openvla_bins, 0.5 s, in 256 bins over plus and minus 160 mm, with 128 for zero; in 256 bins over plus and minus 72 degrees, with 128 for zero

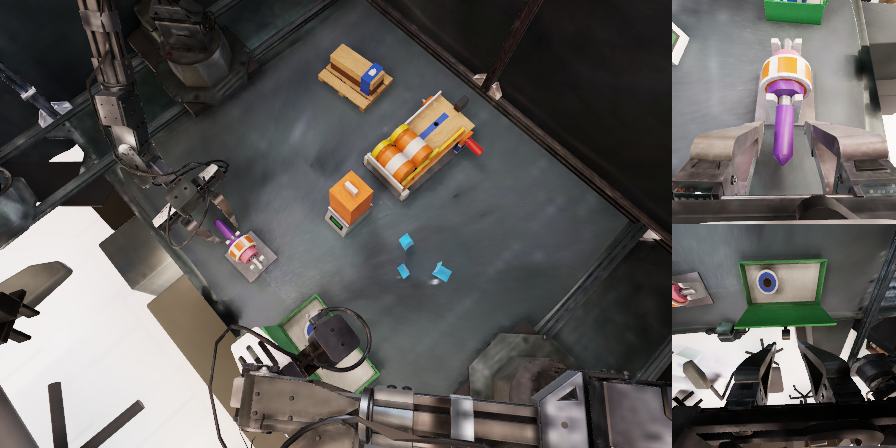R -70 230 582, 1 30 96, 61 75 -24, 30. L -214 13 780, 56 67 49, -67 71 -20, 36. Camera 793, -1 -29 -96

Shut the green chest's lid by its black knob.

128 135 149 128 128 128 112 121 73 96 128 128 128 133
